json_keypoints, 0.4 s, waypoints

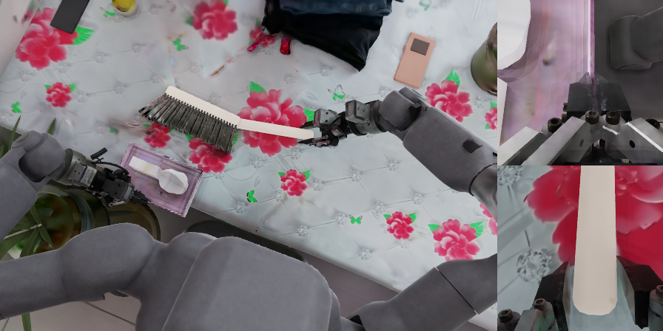R 421 2 10, -24 60 -76, 94 35 -1, 37. L 102 304 46, -1 -64 -77, -100 0 1, 3. Camera 114 32 1093, 16 7 -98, 38 -93 0
{"right": {"points": [449.7, -70.5, 101.5, 394.7, -8.2, 10.3, 448.0, 11.9, 9.7]}, "left": {"points": [102.7, 380.4, 138.6, 90.0, 303.7, 46.4, 113.1, 303.7, 46.2]}}

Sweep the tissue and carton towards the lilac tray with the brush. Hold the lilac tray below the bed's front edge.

{"right": {"points": [489.0, -71.8, 102.3, 453.4, -2.4, 10.6, 472.2, 4.3, 10.5]}, "left": {"points": [149.5, 382.4, 139.7, 139.2, 305.5, 47.6, 159.2, 305.3, 47.7]}}
